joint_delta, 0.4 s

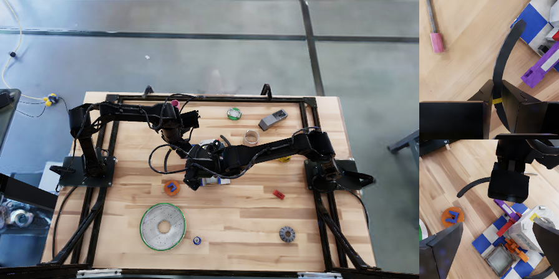R joints 11 119 105 -48 28 37, -9 50 173, 39 48 -78, 81 -58 5, 79. L joints 19 105 73 -57 -1 -26, 102 150 73, 1 1 -100, -72 -70 -1, 9. Camera -314 6 1024, 42 0 -91, 1 -100 1

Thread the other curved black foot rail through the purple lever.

R500500500500500500501 L512587630458495622491
